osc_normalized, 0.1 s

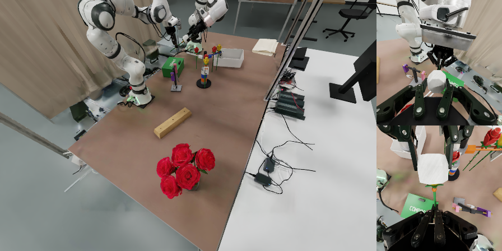R 126 -96 333, 18 18 -97, 54 -84 -5, 6. L 210 -47 395, -70 -41 -58, -62 75 22, 54. Camera 871 -1132 882, -33 50 -80, 86 50 -5

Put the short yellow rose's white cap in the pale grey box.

[0.000, 0.000, 0.000, 0.000, 0.000, 0.000, 1.00, 0.013, 0.009, 0.008, 0.000, 0.000, 0.000, 0.67]
